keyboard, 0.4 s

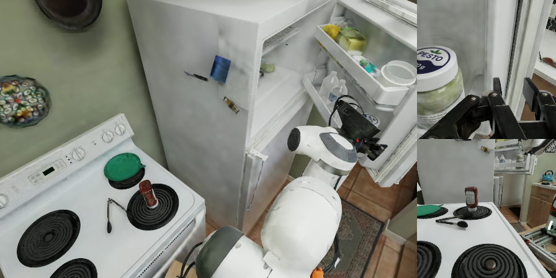R 557 549 531, 94 27 19, 21 -1 -98, 32. Camera 965, -2 70 72, 100 2 0

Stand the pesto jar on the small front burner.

> a31 r10 w32 i1 e4 l7 z33
